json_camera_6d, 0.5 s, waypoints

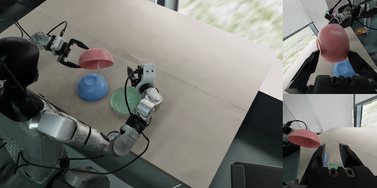R -28 -92 1118, -38 -69 61, 89 -10 45, 35. L -221 -136 1140, 92 38 -5, -39 91 -17, 71. Camera 1022, 0 -61 -80
{"right": {"position": [-0.028, -0.092, 1.118], "rotation": [0.251, -0.715, -0.652, 0.889, -0.096, 0.448], "gripper": 0.035}, "left": {"position": [-0.221, -0.136, 1.140], "rotation": [0.018, -0.181, -0.983, -0.385, 0.906, -0.173], "gripper": 0.071}}

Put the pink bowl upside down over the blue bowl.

{"right": {"position": [0.004, -0.037, 1.158], "rotation": [0.125, -0.966, -0.227, 0.931, 0.035, 0.364], "gripper": 0.036}, "left": {"position": [-0.253, -0.108, 1.174], "rotation": [0.037, 0.455, -0.890, -0.416, 0.816, 0.400], "gripper": 0.031}}
